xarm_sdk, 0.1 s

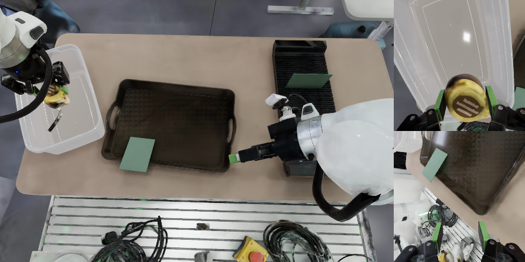R 328 -84 136, -2 72 -70, 34 -65 -68, 55. L 482 418 167, 0 0 -100, 31 -95 0, 62. Camera 150 18 759, 37 1 -93, 3 -100 0
right.set_servo_cartesian([327.8, -83.6, 135.7, -135.9, -13.2, 15.2])
right.set_gripper_position(563)
left.set_servo_cartesian([481.7, 418.3, 166.9, 179.9, 0.1, 17.8])
left.set_gripper_position(629)

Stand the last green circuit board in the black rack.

right.set_servo_cartesian([323.7, -48.4, 128.8, -133.0, -12.5, 10.5])
right.set_gripper_position(564)
left.set_servo_cartesian([504.9, 441.3, 166.9, 180.0, 0.0, 21.7])
left.set_gripper_position(229)
